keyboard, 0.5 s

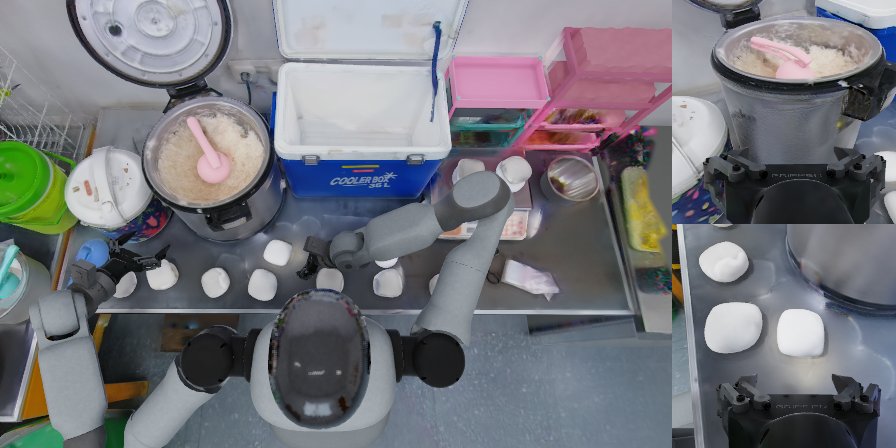R -97 1221 309, -48 87 16, 28 -2 96, 89. L -483 1023 318, 29 57 76, 93 2 -37, 102. Camera 1308, 1 94 33, 100 -1 0

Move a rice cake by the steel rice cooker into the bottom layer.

R> a42 f3 w27 k1 e3 x1
